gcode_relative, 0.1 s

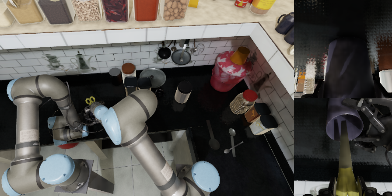R 457 332 218, 53 48 -70, -59 80 10, 37. L 441 338 70, 43 -76 -48, 87 50 0, 73. Camera -103 -50 1199, 55 0 -84, 4 -100 3

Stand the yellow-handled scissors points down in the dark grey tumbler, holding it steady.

T1 G91 G1 X0.3 Y-0.3 Z-5.1 A-0.3 B0.2 C0.0 S0.4
T2 G91 G1 X0.0 Y0.0 Z0.0 A0.0 B0.0 C0.0 S33.7
